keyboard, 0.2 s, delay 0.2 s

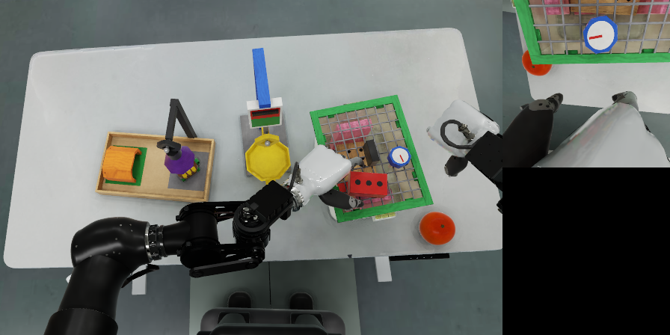R 342 722 248, 26 97 4, -17 0 99, 60, tips 41 85 228, 50 164 224, 11 109 168, -6 123 161, -22 138 155. L 164 776 195, 70 71 -5, 11 -4 99, 66, tips -51 79 231, -61 165 226, -16 105 170, 1 120 164, 17 134 159. Camera 869, -5 96 29, 100 5 0

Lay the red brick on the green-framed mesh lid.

R> z3 L> a29 r20 s5 i1 e2 l1 z4
